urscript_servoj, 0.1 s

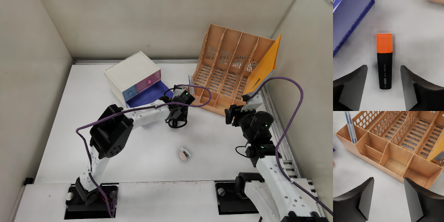R joints -3 45 21 9 -10 -2, 306 -291 169, 96 13 -26, 13 -99 -1, 50. L joints -51 125 94 -31 -22 -35, 353 -52 41, 57 -10 -82, -18 -98 0, 57. Camera -109 11 856, 52 -2 -86, -2 -100 1
servoj([-0.0513, 0.7770, 0.3633, 0.1515, -0.1737, -0.0333]) # right
rq_move(117) # right
servoj([-0.8842, 2.1846, 1.6429, -0.5366, -0.3881, -0.6058]) # left
rq_move(98) # left

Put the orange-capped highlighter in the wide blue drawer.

rq_move(116) # right
servoj([-0.8797, 2.2147, 1.5951, -0.4630, -0.3814, -0.6041]) # left
rq_move(108) # left
